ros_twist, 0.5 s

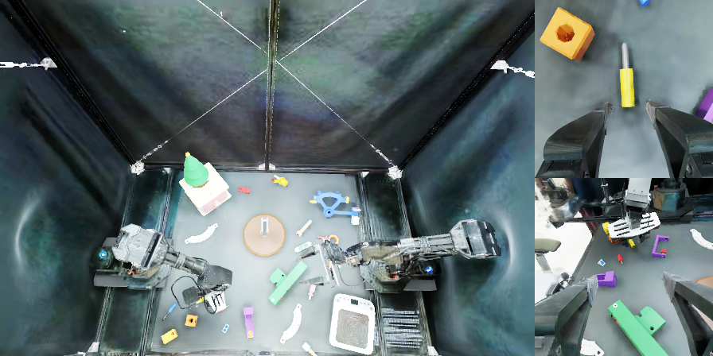R -58 -106 246, -24 94 -24, 97 21 -14, 63. L -123 224 29, -20 44 -87, 90 43 1, 33. Camera -217 19 1256, 44 -1 -90, 1 -100 2

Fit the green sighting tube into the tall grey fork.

right_twist: {linear: {x: 0.000, y: 0.000, z: -0.001}, angular: {x: 0.00, y: 0.00, z: 0.00}}
right_gripper: {position: 0.063}
left_twist: {linear: {x: -0.006, y: 0.011, z: -0.023}, angular: {x: 0.00, y: 0.00, z: 0.00}}
left_gripper: {position: 0.032}
